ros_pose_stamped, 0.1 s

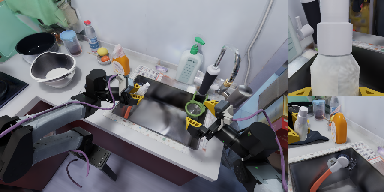R 245 -73 246, 44 89 -7, 90 -44 1, 93. L 264 162 197, 55 -82 -17, -84 -54 -11, 31. Camera -82 -16 717, 53 25 -81, 42 -91 0
right_pose: {position: {x: 0.2446, y: -0.0727, z: 0.2459}, orientation: {x: -0.620, y: -0.387, z: -0.581, w: 0.357}}
right_gripper: {position: 0.0925}
left_pose: {position: {x: 0.2645, y: 0.1620, z: 0.1967}, orientation: {x: 0.654, y: -0.399, z: 0.583, w: 0.271}}
left_gripper: {position: 0.0310}

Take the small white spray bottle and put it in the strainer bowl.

right_pose: {position: {x: 0.2340, y: -0.0930, z: 0.2344}, orientation: {x: -0.637, y: -0.387, z: -0.566, w: 0.353}}
right_gripper: {position: 0.0930}
left_pose: {position: {x: 0.2589, y: 0.1994, z: 0.2060}, orientation: {x: 0.700, y: -0.382, z: 0.548, w: 0.251}}
left_gripper: {position: 0.0000}
